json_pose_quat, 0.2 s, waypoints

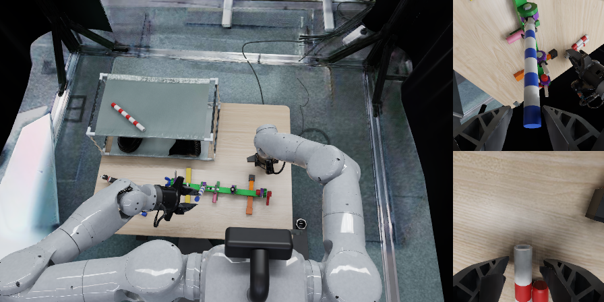R 470 -80 14, 4 -6 -100, -18 98 -6, 37. L 250 170 207, 19 -69 -70, 82 -29 50, 30. Camera -23 53 1304, 38 2 -92, 5 -100 0
{"right": {"position": [0.470, -0.080, 0.014], "rotation": [0.019, -0.091, 0.995, -0.031], "gripper": 0.037}, "left": {"position": [0.250, 0.170, 0.207], "rotation": [0.372, 0.797, 0.466, -0.100], "gripper": 0.030}}

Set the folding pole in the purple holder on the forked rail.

{"right": {"position": [0.471, -0.081, 0.013], "rotation": [0.019, -0.092, 0.995, -0.032], "gripper": 0.034}, "left": {"position": [0.250, 0.171, 0.207], "rotation": [0.371, 0.797, 0.466, -0.100], "gripper": 0.031}}
